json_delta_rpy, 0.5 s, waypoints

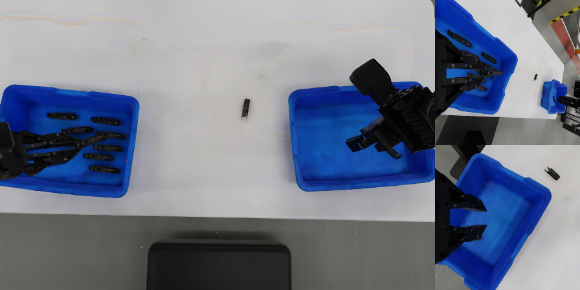R 432 -313 82, 2 2 -100, 59 -81 -1, 34. L 399 326 104, 24 -62 -75, -93 -36 -1, 13. Camera 300 8 851, 14 0 -99, 2 -100 0

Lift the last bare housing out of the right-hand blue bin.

{"right": {"position": {"x": -1.1, "y": -60.9, "z": -15.4}, "rotation": {"roll": -1.0, "pitch": 1.2, "yaw": 8.1}}, "left": {"position": {"x": -1.3, "y": 72.9, "z": -20.1}, "rotation": {"roll": 3.0, "pitch": 1.3, "yaw": -15.2}, "grip": 0.00}}
